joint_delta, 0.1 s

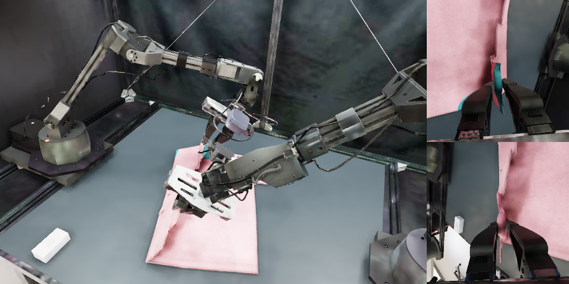R joints 19 16 21 -51 28 135, -90 31 95, 15 63 -76, 30 -76 -58, 11. L joints 24 40 -28 -10 111 88, 145 73 104, -41 40 -82, -34 77 54, 11. Camera -472 -222 588, 74 34 -57, 43 -90 2

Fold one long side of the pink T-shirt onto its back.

R499501513460488541489 L492512475498510506489
